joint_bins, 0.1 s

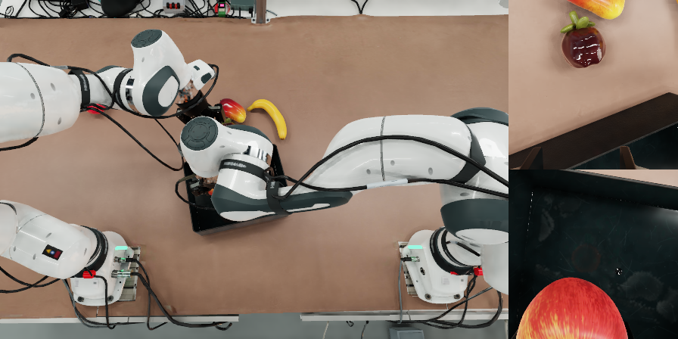R joints 72 29 4 -90 -4 120 57, 163 146 188, 2 0 -100, 38 -93 0, 69. L joints -24 -4 -16 -139 -24 139 -17, 359 178 188, -8 -27 -96, -7 -96 27, 60. Camera -95 51 1028, 35 -1 -94, -1 -100 1

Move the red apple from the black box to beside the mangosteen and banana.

119 128 128 128 128 128 109 83 126 119 137 117 111 119 164 172
